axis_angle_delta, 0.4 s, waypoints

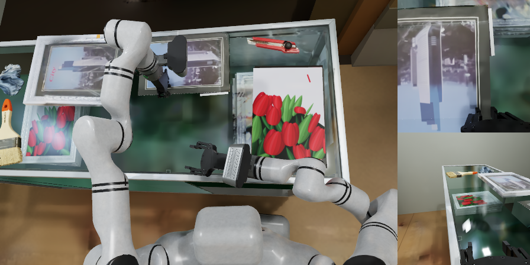R 255 130 33, 17 89 -43, 98 -18 3, 57. L 472 224 13, 5 0 -100, -100 -2 -5, 23. Camera 125 -18 849, 24 16 -96, 4 -99 -15

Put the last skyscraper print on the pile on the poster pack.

right position: 0.0 0.0 0.0; rotation: -0.67 0.63 -0.39 0.1; gripper: 5.7
left position: -0.4 -0.1 0.1; rotation: 0.03 -0.96 -0.27 0.4; gripper: 2.4
